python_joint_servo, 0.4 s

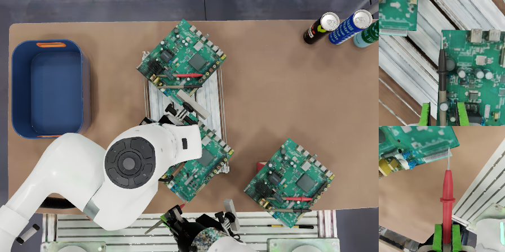R joints -1 -35 60 -146 73 139 76, 243 54 154, 9 52 -85, -91 -30 -29, 11. L joints -21 2 -18 -121 0 130 0, 456 46 147, 11 -9 -99, -63 -78 0, 24. Camera 455 0 846, 4 -1 -100, -1 -100 1
right.servo_j([-0.026, -0.616, 1.046, -2.548, 1.270, 2.419, 1.319])
right.gripper.move(0.011)
left.servo_j([-0.370, 0.040, -0.308, -2.104, 0.001, 2.276, 0.009])
left.gripper.move(0.024)

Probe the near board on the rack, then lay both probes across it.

right.gripper.move(0.000)
left.servo_j([-0.371, 0.071, -0.309, -2.133, 0.015, 2.338, 0.001])
